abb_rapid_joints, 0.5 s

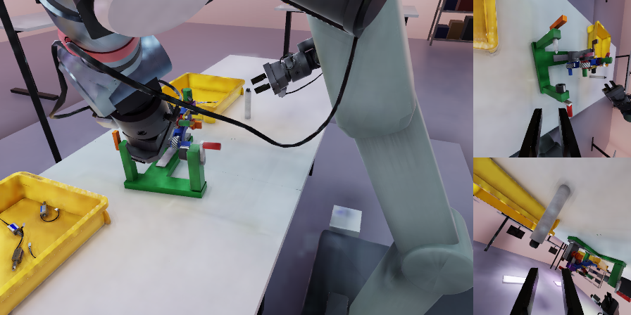R joints -13 -90 68 -108 -81 -50 42, 274 -344 144, 82 39 -42, -56 69 -46, 31. L joints -42 104 -57 -129 103 18 59, 284 215 208, 26 -55 -79, 1 -82 58, 21. Camera -87 676 538, 33 -77 -54, -92 -39 -1
T_ROB_R: MoveAbsJ [-12.6,-90.2,68.0,-108.1,-80.9,-49.6,41.6], vmax, fine, tool0;
T_ROB_R: g_MoveTo 30.5;
T_ROB_L: MoveAbsJ [-42.2,104.4,-56.8,-129.5,102.8,17.7,59.1], vmax, fine, tool0;
T_ROB_L: g_MoveTo 21.1;

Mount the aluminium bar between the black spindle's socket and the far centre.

T_ROB_R: MoveAbsJ [-9.7,-87.4,66.7,-111.5,-94.4,-52.1,47.1], vmax, fine, tool0;
T_ROB_R: g_MoveTo 31.4;
T_ROB_L: g_MoveTo 20.6;
